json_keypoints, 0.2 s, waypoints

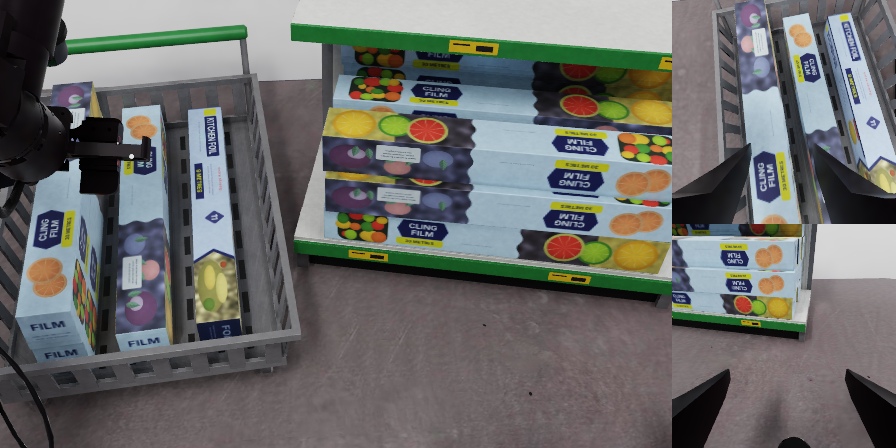R 240 -314 111, 97 -4 -26, -4 -100 -1, 92. L 474 211 182, 60 2 -80, -7 -100 -7, 49. Camera -48 18 617, 71 -6 -70, -8 -100 0
{"right": {"points": [124.4, -309.6, 141.9, 242.4, -258.1, 111.3, 238.0, -369.6, 110.2]}, "left": {"points": [402.6, 209.3, 278.2, 471.7, 176.7, 179.4, 476.5, 245.7, 184.3]}}

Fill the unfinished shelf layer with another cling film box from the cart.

{"right": {"points": [124.4, -309.5, 142.2, 242.4, -258.0, 111.6, 238.0, -369.5, 110.5]}, "left": {"points": [403.5, 214.6, 279.6, 470.4, 183.4, 178.6, 470.6, 254.0, 181.7]}}
